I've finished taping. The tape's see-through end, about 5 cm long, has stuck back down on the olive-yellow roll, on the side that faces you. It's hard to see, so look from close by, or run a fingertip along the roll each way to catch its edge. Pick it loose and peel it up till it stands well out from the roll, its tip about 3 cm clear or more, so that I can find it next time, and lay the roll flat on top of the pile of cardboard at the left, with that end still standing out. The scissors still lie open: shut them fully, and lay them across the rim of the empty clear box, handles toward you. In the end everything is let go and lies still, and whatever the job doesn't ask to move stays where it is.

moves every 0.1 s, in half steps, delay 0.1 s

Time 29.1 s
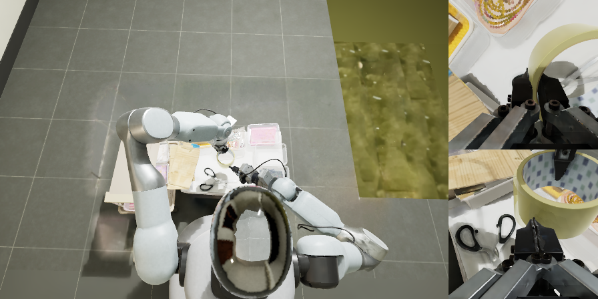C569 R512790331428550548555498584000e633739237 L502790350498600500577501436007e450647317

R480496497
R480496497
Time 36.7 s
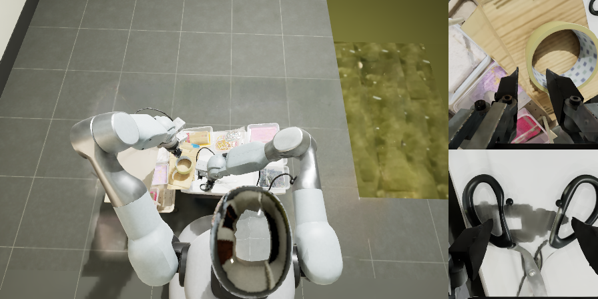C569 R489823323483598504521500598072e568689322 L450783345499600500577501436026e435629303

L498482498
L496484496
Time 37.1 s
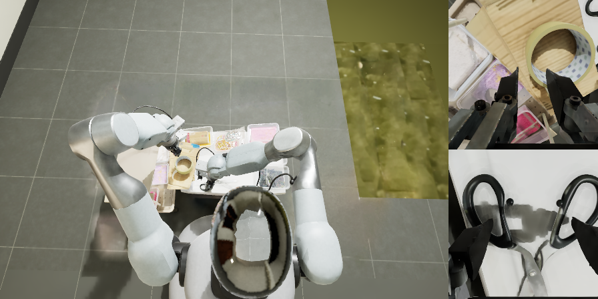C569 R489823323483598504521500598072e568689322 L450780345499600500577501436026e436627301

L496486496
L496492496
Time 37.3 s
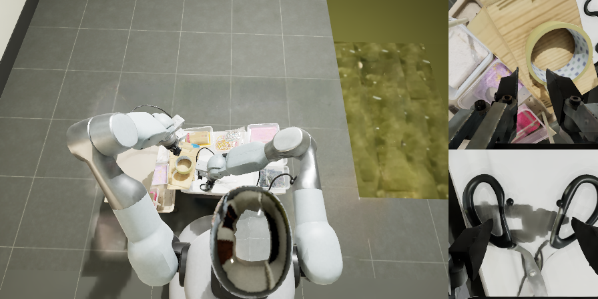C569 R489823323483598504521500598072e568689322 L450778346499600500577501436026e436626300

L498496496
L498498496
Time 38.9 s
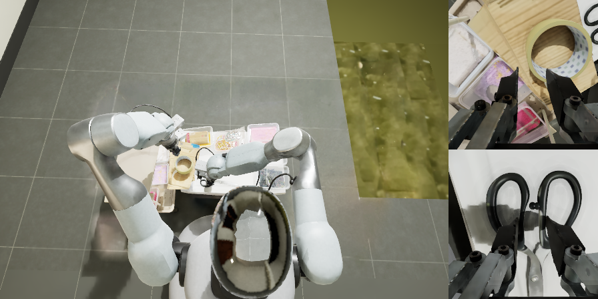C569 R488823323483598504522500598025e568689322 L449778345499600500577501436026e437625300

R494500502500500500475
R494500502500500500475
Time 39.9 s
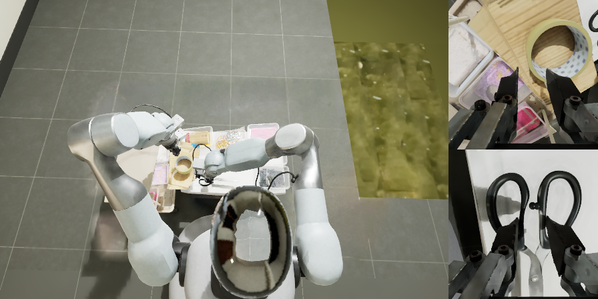C569 R488809324483598501506500600025e569678322 L449778345499600500577501436026e437625300

R551446514502464500490
R563476517502462500490e518436489
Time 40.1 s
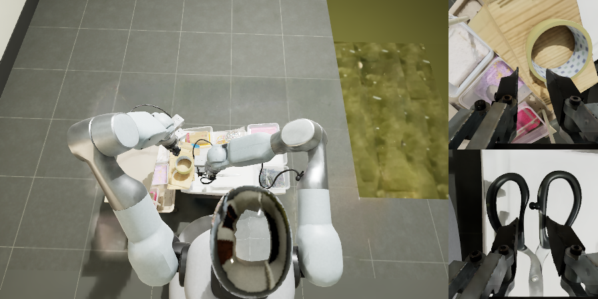C569 R491803325482598499492499600025e571669321 L449778345499600500577501436026e437625300

R577496517500464498490e524454491
R579498522500464498490
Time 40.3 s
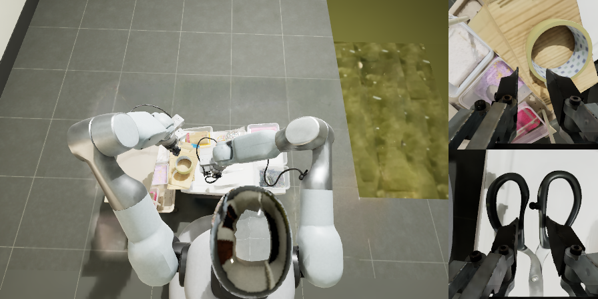C569 R499802327482598497478499598025e574664320 L449778345499600500577501436026e437625300

R551500514500480498490
R551500516500480498490e534496494
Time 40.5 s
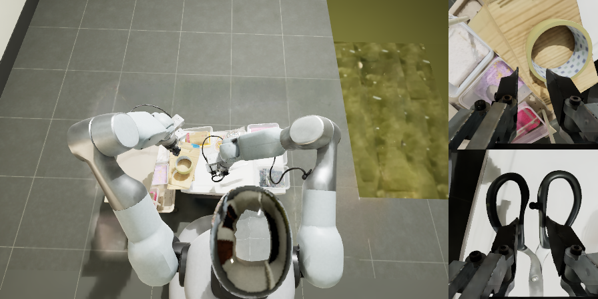C569 R505802328484598495470500595025e576662320 L449778345499600500577501436026e437625300

R559498517500468500490e548500494
R547500514500480500490
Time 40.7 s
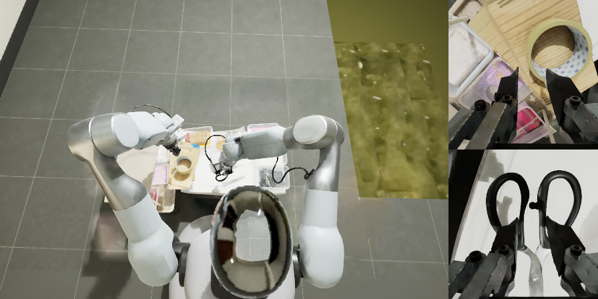C569 R510802330484599493458500591025e579662319 L449778345499600500577501436026e437625300

R547500512500480500490
R559498515500468502490e544500492
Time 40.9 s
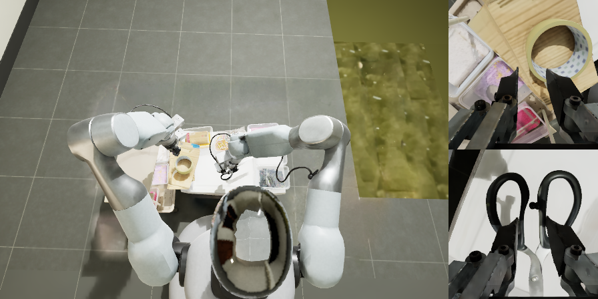C569 R514802331484598491451500587025e583662319 L449778345499600500577501436026e437625300

R553500518500480500490e548510492
R547500514500482500490
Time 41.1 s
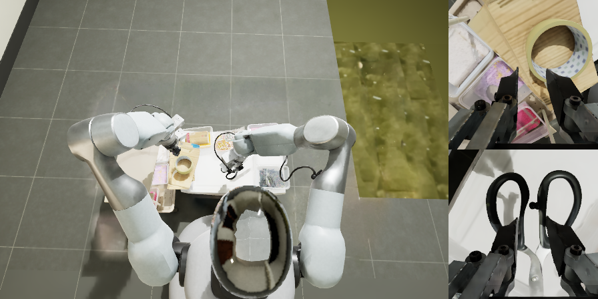C569 R521803333486599491444500583025e586662318 L449778345499600500577501436026e437625300

R553498512500468502490
R549498514500480500490e536504492
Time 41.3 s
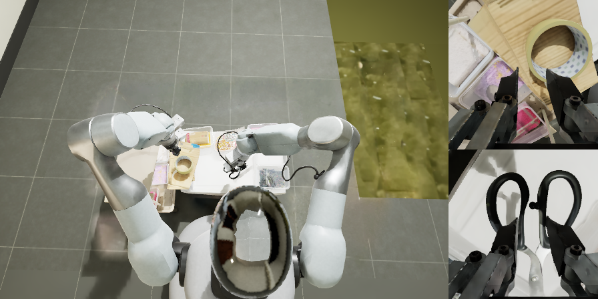C569 R525803334486598489434499575025e589662317 L449778345499600500577501436026e437625300

R553498518500480498490e540510490
R557500515500470500490
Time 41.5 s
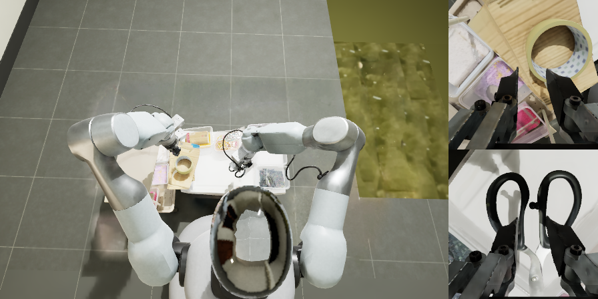C569 R530803335488598488429500570025e592662316 L449778345499600500577501436026e437625300

R543500514500480500490
R549500516500480500490
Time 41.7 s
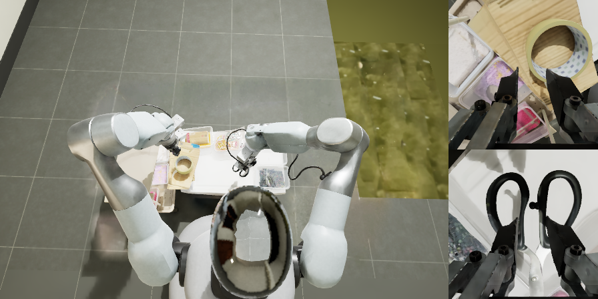C569 R535803337489598487423500564025e594662316 L449778345499600500577501436026e437625300

R561498517500468500490e534500488
R553498516502480498490e532504489
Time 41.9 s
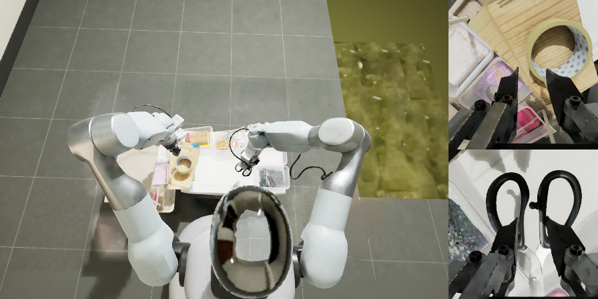C569 R541803338491599485416500554025e597662315 L449778345499600500577501436026e437625300

R545500514500482502490
R555500512498468502490
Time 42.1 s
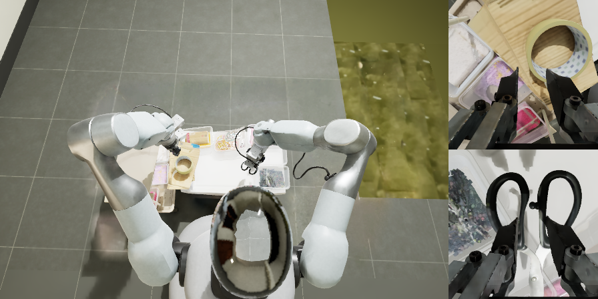C569 R544803339491598485412499548025e599662314 L449778345499600500577501436026e437625300

R551500514500480500490
R549498518502480500490
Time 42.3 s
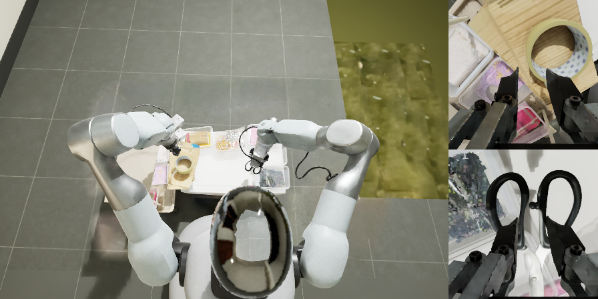C569 R550803341493598484408500540025e601662313 L449778345499600500577501436026e437625300

R559498517500468500490
R549498516500480500490
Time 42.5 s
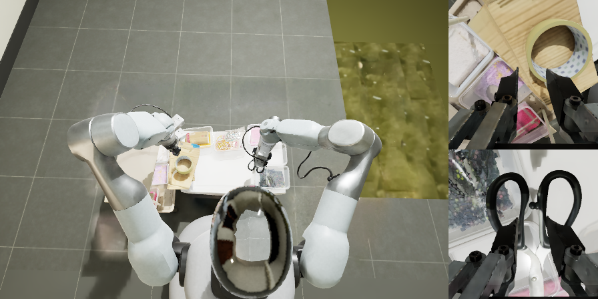C569 R555803342495598483404500528025e602662313 L449778345499600500577501436026e437625300

R549498516502480500490
R559498515500472500490
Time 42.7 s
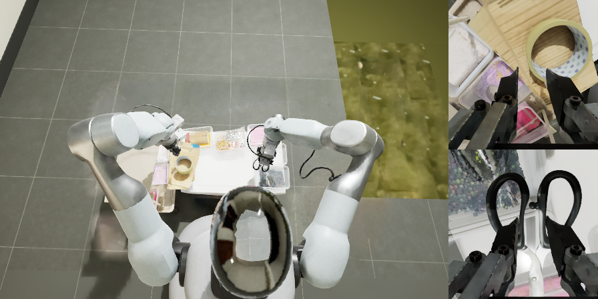C569 R559803343496598483402499521025e604662312 L449778345499600500577501436026e437625300

R549498514500480500490
R539502514500484500490e520510493
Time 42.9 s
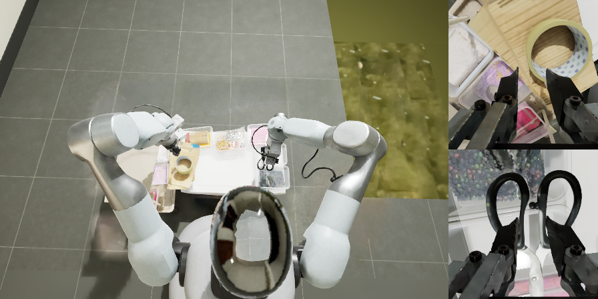C569 R564803345497598483401500513025e605662311 L449778345499600500577501436026e437625300

R536506508500480500490e518512493
R534510508500484500490
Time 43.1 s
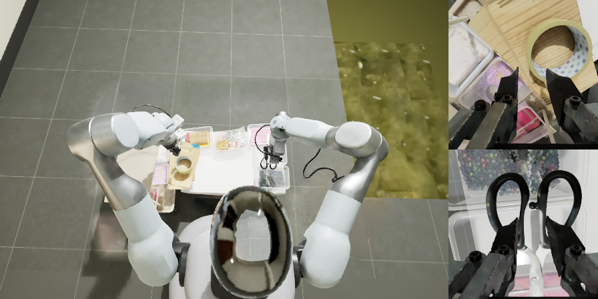C569 R568804346499599483400500505025e607663311 L449778345499600500577501436026e437625300

R520506505500490500490
R512512501
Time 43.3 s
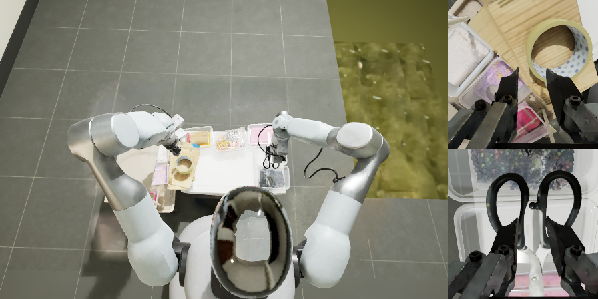C569 R570805347500599483400500501025e608664310 L449778345499600500577501436026e437625300

R506518500
R504520498
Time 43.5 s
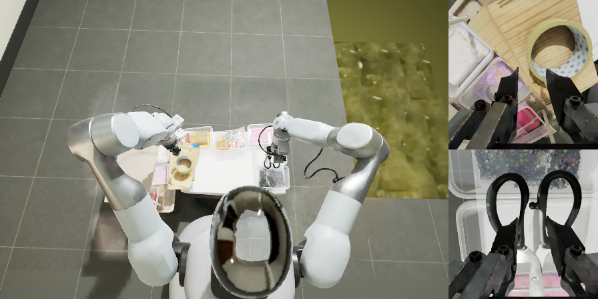C569 R571806347500599483400500501025e608665311 L449778345499600500577501436026e437625300

R502516500
R502514500e486500507
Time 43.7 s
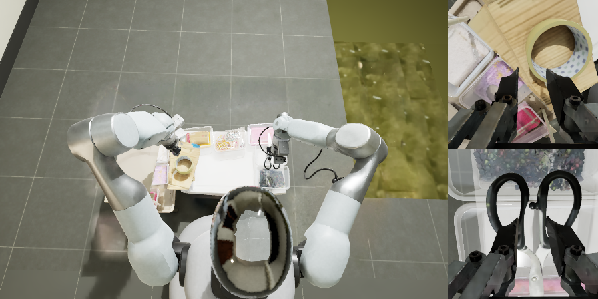C569 R571808347500599483400500501025e607666311 L449778345499600500577501436026e437625300

R502514502e484500509
R504514502
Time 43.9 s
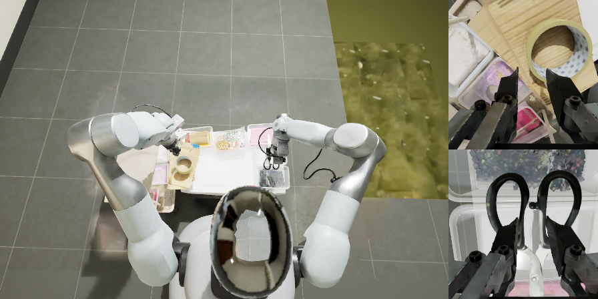C569 R571809346500598483400500501025e606666312 L449778345499600500577501436026e437625300

R502508502
R502504498
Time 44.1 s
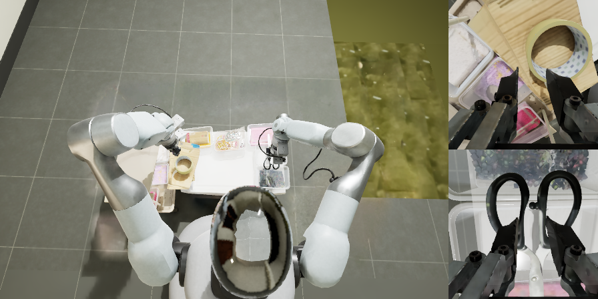C569 R571810347500599483400500501025e605667312 L449778345499600500577501436026e437625300

hold
hold
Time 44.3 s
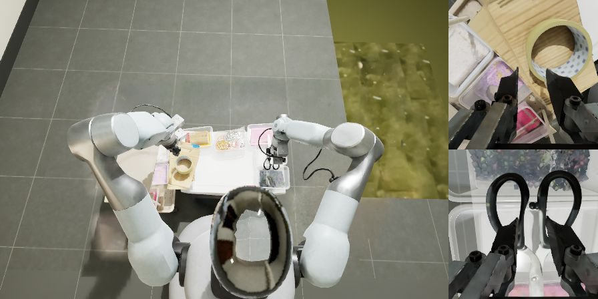C569 R571811347500599483400500501025e605667312 L449778345499600500577501436026e437625300

hold
R502500500500500500514
R502500502500500500508
R502500500500500500506
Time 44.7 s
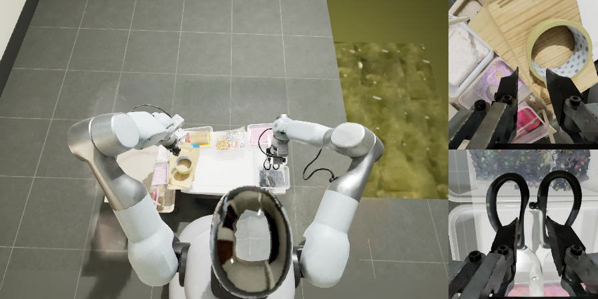C569 R571811347500599483400500501032e605667312 L449778345499600500577501436026e437625300

hold
hold
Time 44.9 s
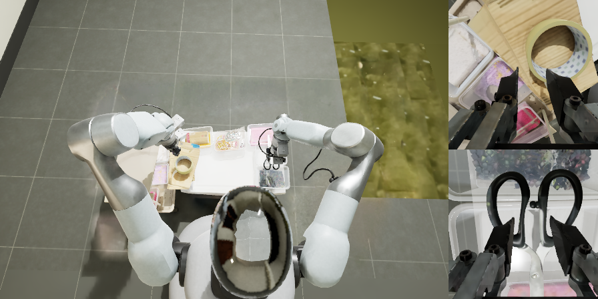C569 R571811347500599483400500501033e605667312 L449778345499600500577501436026e437625300

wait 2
R500484500
R500470500
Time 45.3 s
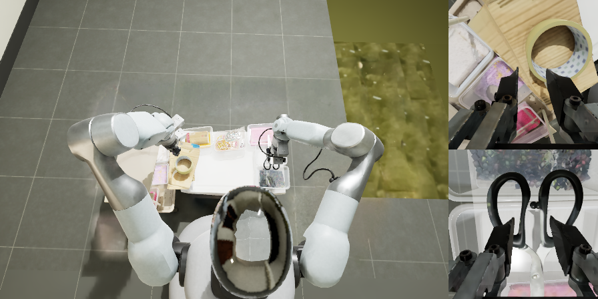C569 R571810346500598483400500501033e606666312 L449778345499600500577501436026e437625300

R498436502
R498412500
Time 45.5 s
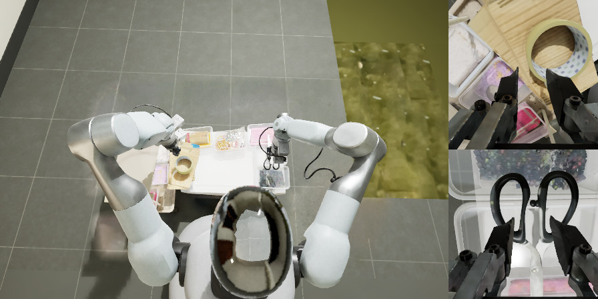C569 R571805346500598482400500501033e607662310 L449778345499600500577501436026e437625300

R498404504
R500410500
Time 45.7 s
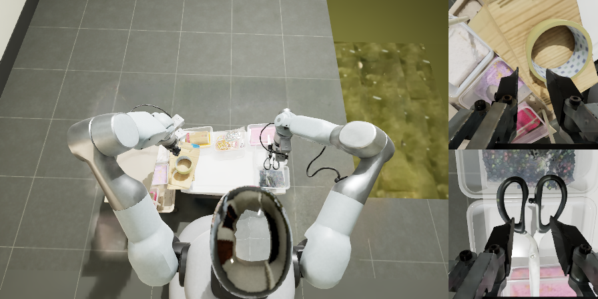C569 R571795347500599483400500501033e608656308 L449778345499600500577501436026e437625300

R500448498
R500482500
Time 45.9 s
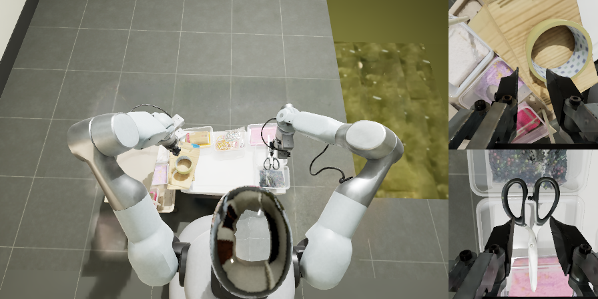C569 R571788347500599483400500501033e608652306 L449778345499600500577501436026e437625300

hold
hold
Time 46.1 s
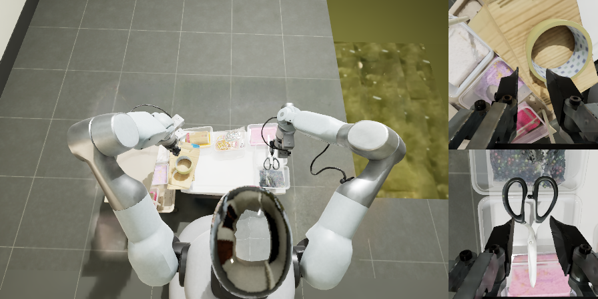C569 R571788347500599483400500501033e609651306 L449778345499600500577501436026e437625300

hold
hold
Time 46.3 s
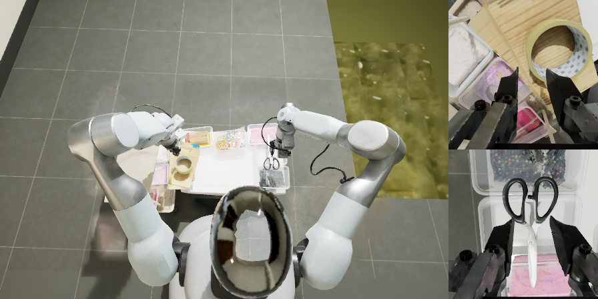C569 R571788347500599483400500501033e609651306 L449778345499600500577501436026e437625300

hold
hold
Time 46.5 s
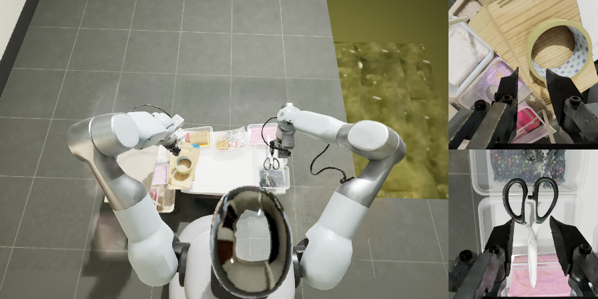C569 R571788347500599483400500501033e609651306 L449778345499600500577501436026e437625300

hold
hold
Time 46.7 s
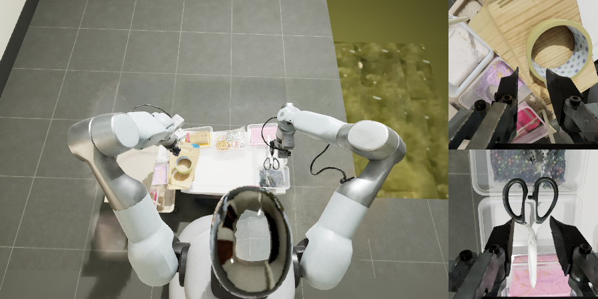C569 R571788347500599483400500501033e609651306 L449778345499600500577501436026e437625300

hold
hold
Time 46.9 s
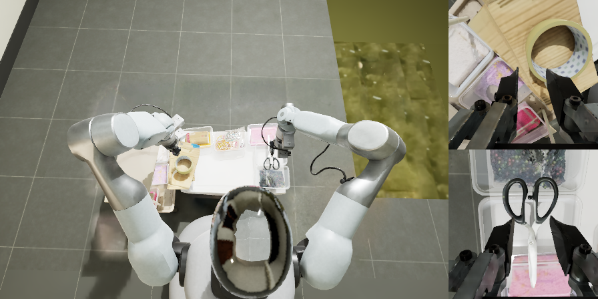C569 R571788347500599483400500501033e609651306 L449778345499600500577501436026e437625300

hold
hold
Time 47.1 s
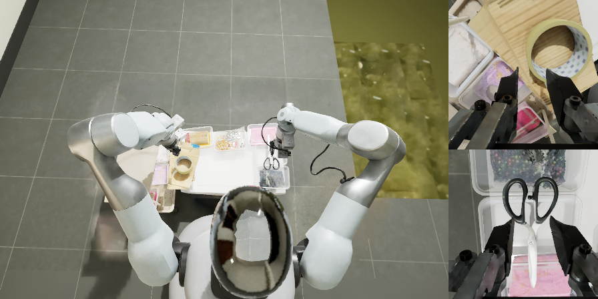C569 R571788347500599483400500501033e609651306 L449778345499600500577501436026e437625300

hold
hold
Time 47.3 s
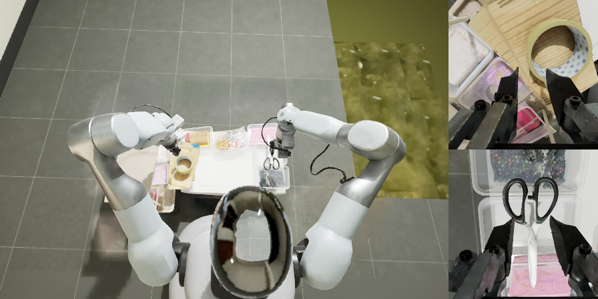C569 R571788347500599483400500501033e609651306 L449778345499600500577501436026e437625300

done
